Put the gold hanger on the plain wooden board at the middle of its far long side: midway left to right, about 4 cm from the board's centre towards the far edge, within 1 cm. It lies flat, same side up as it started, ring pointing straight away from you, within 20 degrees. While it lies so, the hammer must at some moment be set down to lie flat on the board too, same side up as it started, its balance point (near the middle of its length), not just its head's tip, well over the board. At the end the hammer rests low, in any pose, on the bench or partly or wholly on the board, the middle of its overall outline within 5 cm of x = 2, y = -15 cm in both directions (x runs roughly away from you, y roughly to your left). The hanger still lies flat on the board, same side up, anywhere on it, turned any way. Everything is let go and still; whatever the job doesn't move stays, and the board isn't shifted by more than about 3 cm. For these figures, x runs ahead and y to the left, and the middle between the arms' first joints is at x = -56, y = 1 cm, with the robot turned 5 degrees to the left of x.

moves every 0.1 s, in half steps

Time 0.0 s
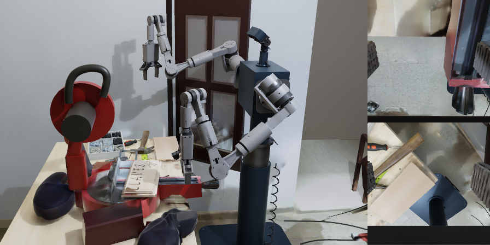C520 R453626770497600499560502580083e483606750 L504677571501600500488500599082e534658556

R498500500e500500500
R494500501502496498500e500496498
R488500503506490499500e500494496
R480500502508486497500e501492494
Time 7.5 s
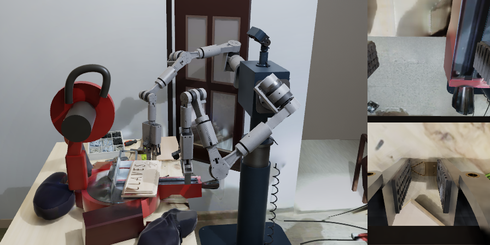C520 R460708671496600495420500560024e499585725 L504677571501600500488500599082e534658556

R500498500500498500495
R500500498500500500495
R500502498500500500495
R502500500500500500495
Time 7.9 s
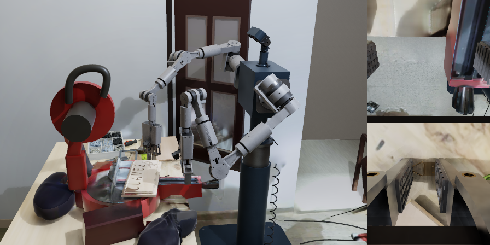C520 R460708671496600495420500560022e500585724 L504677571501600500488500599082e534658556

R502500500500500500509
R502494500
R500488500
R500484500
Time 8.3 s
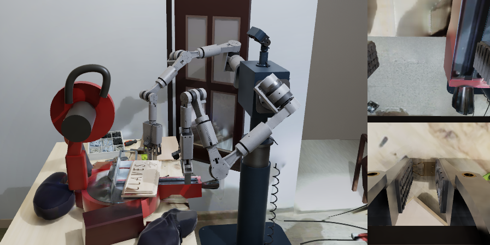C520 R461707671496600495420500559022e500584724 L504677571501600500488500599082e534658556

R500484500
R500490500
R500496500
hold
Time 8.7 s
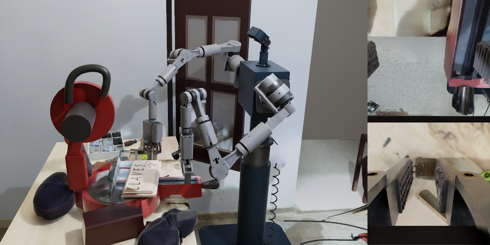C520 R461705671496600495420500559022e500582725 L504677571501600500488500599082e534658556

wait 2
R500494500
R502488502
R503482506498504500500
R507478509500506500500
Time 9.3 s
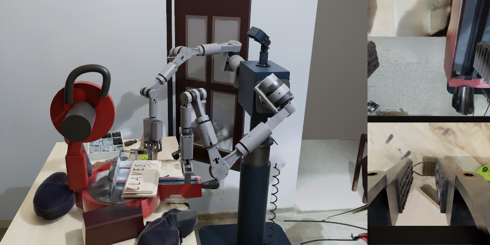C520 R461703672496600495421500561022e500578725 L504677571501600500488500599082e534658556

R511484513500516500500
R512490518500526500500
R515496524500538500500
R517498526500546500500
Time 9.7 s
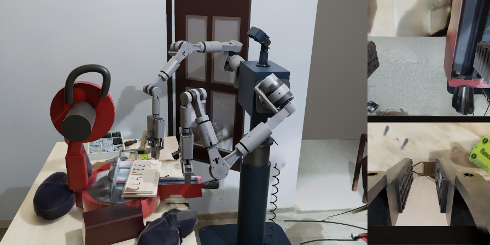C520 R465701676496600495438501578022e502572726 L504677571501600500488500599082e534658556

R522498533500554500500
R522498537500560500500
R517498540502564500500e509470505
R513498540502566500500e507474505
